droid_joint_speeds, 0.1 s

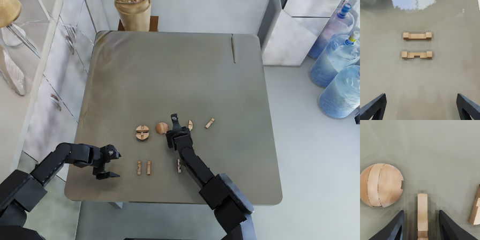R joints -40 6 49 -62 -33 -21 48, 594 -25 15, 61 19 -77, 31 -95 1, 40. L joints 50 -49 -66 78 45 -59 -25, 417 201 68, 3 -64 -77, -100 -5 0, 81. Camera 78 -49 1154, 45 0 -89, 3 -100 1

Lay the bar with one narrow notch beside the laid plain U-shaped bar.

[0.00, 0.00, 0.00, -0.01, 0.01, 0.00, 0.00, 0.59, 0.00, 0.00, 0.00, 0.00, 0.00, 0.00, 0.00, 0.18]
